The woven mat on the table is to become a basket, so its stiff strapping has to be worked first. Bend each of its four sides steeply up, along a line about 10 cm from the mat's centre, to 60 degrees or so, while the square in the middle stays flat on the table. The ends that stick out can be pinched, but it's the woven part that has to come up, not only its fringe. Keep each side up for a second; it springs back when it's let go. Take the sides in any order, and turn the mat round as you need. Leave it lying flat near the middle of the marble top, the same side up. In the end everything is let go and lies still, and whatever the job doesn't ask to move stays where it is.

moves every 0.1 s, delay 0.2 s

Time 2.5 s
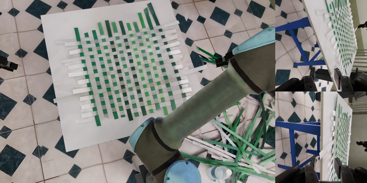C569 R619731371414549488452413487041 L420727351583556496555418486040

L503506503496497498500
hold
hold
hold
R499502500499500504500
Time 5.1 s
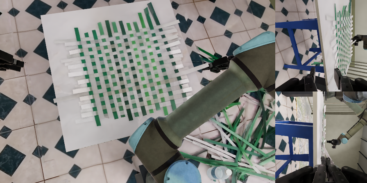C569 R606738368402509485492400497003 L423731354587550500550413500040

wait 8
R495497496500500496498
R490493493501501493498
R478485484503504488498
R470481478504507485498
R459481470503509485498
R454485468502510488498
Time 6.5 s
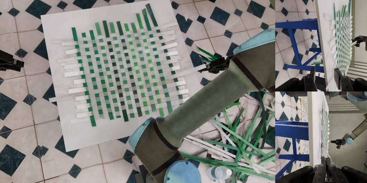C569 R601735364402518488482402496003 L423731354587550500550413500040

R451492465501510494498
R452496465501510498498
R457500469500509500498
R461500473500508500498
R473500482500506499498
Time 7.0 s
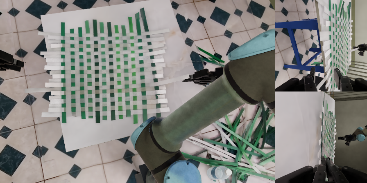C569 R579731349405531503469405498003 L423731354587550500550413500040

R481499487501504500498
R492500495501502499514
R497500497500501500514
R501500500500500499513
hold
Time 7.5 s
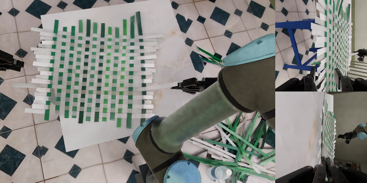C569 R569731342405531510469405500009 L423731354587550500550413500040

hold
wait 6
R506500500500500499500
R511501500500500497500
R520501501500500495500
R525501501500500493500
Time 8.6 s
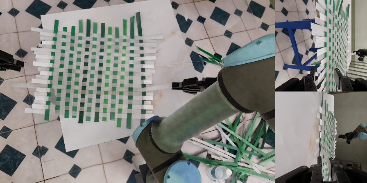C569 R570731342406532510468405500017 L423731354587550500550413500040

R524501500500501494500
R518501500500501495500
R509501500
R504500500
hold
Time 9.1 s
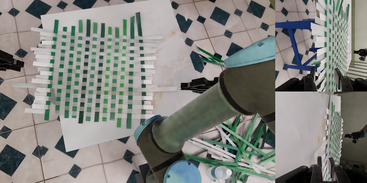C569 R579731342409540511460408500017 L423731354587550500550413500040

hold
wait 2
R506500507499499499524 L502504501500500496500
R512500514499498499524 L505507501500499492500
R523500526499497498523 L508514502500499485500
R528500533499497498509 L510518501500499481500
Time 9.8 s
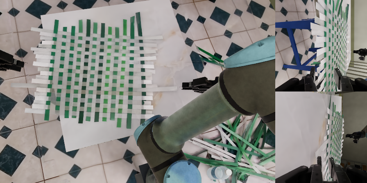C569 R581731344409541510459409500024 L423732354588548500548412500040

R534500539499497498500 L512520502501499478500
R534500540498497498500 L513519502501499479500
R535500540498496498500 L515515502500499484500
R535500541498496497500 L517511501500500488500
R535500540499496497500 L520506500500500493500
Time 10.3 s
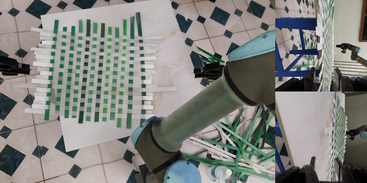C569 R595731359411544505455410499040 L428739355598520501520402500040

R535500541499497497500 L521504501500500496500
R534500540499496498500 L521502500500500498500
R534501539498496498500 L521501500500500498500
R527501531498497498500 L516500500
R520501523 L513501500500500498500
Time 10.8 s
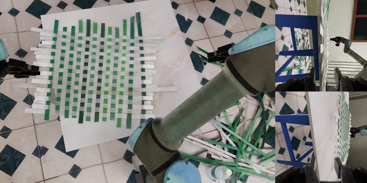C569 R611730378413549499451413498040 L437742355599511501511401500040

R509501511 L506500501500500499460
R504501505 L503501500500500499460
L500501501499500500461
L500501500500500500475
L500501500500500500491
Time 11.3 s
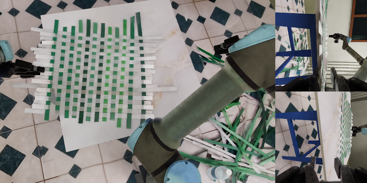C569 R618730385414550497450413498040 L441741355600509501509400500018

R499502500
hold
hold
hold
hold
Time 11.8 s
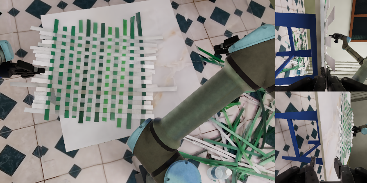C569 R618730385413550497450413499040 L441742355600509501509400500003

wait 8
L500499500499500503497
L500499500499500505497
L501495500499500512497
L501492501500500516497
L502487500500500524497
L502485500500500527498
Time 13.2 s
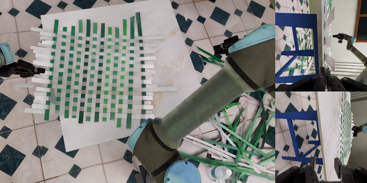C569 R618730385413550497450413499040 L441741355598518501518402501003

L505481500500500533498
L506479501500500536498
L509476500500500540498
L511475500500500542498
L515474500500500543498
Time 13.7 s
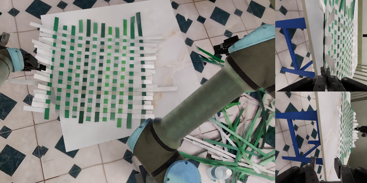C569 R618730385413550497450413499040 L443734355579562501562421501003

L517474501500500543498
L520475501500500541498
L521477501500500539498
L522482500500500535498
L522483501500500532498
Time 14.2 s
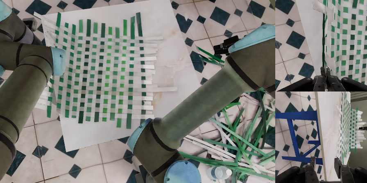C569 R618730385413550497450413499040 L450723355523597500597477501003

L520487501500500526498
L517489501500500522498
L511494501501500515498
L508496501500500510498
L504498501500500504498
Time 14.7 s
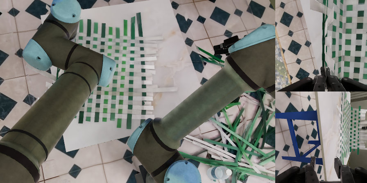C569 R618730385413550497450413499040 L459717355479598500598521501003

L502499501
hold
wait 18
L498500500500500498498
L496501500500500495498
L492503500501500487498
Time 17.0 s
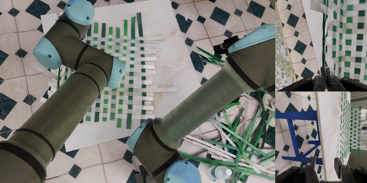C569 R618730385413550497450413499040 L461717356473596500596527501003

L488504500501500481498
L488507501501500473498
L491509503500500469498
L503513508500500464498
L512517512500500462498
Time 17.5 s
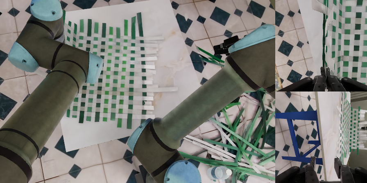C569 R618730385413550497450413499040 L456719356499600500600501501003

L526520516501499460498
L534521519501499460498
L544522521501499463498
L549522522501499465498
L552519522501499471498
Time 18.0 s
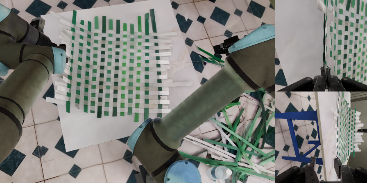C569 R618730385413550497450413499040 L465728362557582501582443502003

L552516522501499475498
L547511519501499483498
L542508516500499488498
L530503511500499495498
L521501508
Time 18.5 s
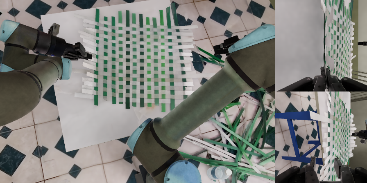C569 R618730385413550497450413499040 L488736371585553504553415502003

L510499504500500500514
L504499502500500500514
L501499500500500500514
hold
hold
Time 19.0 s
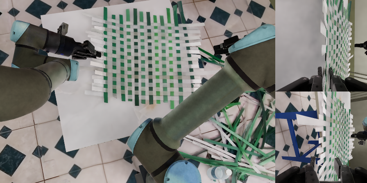C569 R618730385413550497450413499040 L495736374586551504550414503015

hold
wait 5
L495499500500500501500
L489498500500500503500
L479497500500500505500
L474497499500500507500
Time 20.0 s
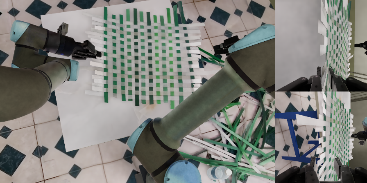C569 R618730385413550497450413499040 L494736374586551504551414503017

L476497499500500507500
L481498499500500506500
L490500499
L495500500
hold
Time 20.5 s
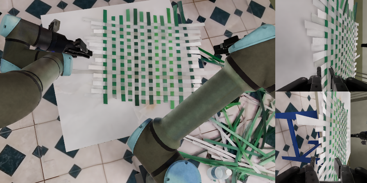C569 R618730385413550497450413499040 L485734373581559504559419503017

hold
R497504500500499504500 L491500499500501499524
R495508500500499509500 L482499497500501499524
R490515500500499518500 L466498495500502498523
R487519500500500523500 L456498493500503498511
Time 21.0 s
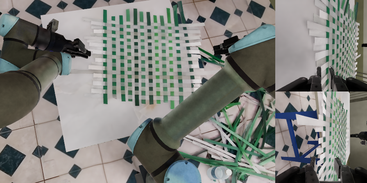C569 R617731385412547496453412498040 L483735373581559503559419502023

R484520500499500523500 L448497492500504497500
R483518500499500521500 L448497492500504497500
R480512499500500514500 L447497492500504497500
R478508499500500510500 L447497492500504498500
R476503499500500504500 L447498491500503498500
